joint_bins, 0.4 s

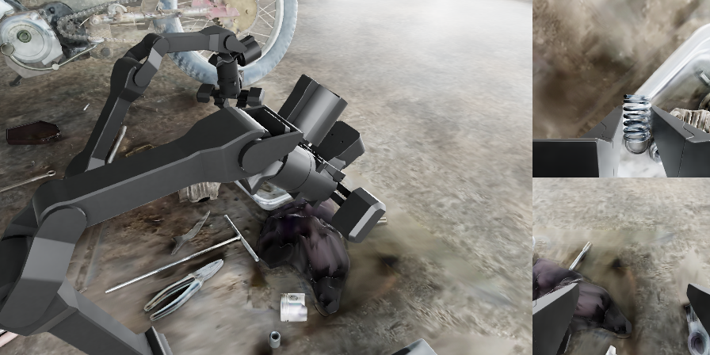R joints 1 71 75 -45 0 1, 356 -241 279, 75 2 -67, 2 -100 -1, 86. L joints 13 130 120 -71 -6 -35, 461 382 97, 13 14 -98, 75 -66 1, 18. Camera 18 -579 673, 40 69 -61, 87 -50 0

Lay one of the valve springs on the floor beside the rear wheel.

128 128 128 128 128 128 255 159 165 152 143 128 129 33
